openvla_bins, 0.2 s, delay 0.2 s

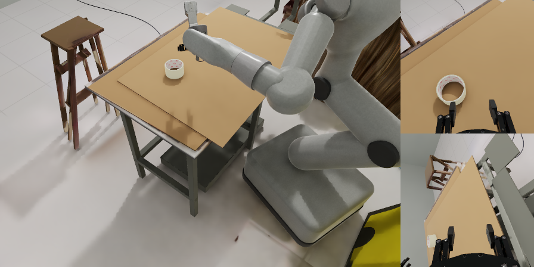R 424 -754 1577, -88 20 44, 48 33 81, 51. L -44 -342 1215, -16 -18 97, 98 -15 14, 53. Camera 913, 0 -64 -77

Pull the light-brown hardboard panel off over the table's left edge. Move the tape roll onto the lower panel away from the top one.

121 131 132 121 127 131 179 122 129 135 127 128 128 173
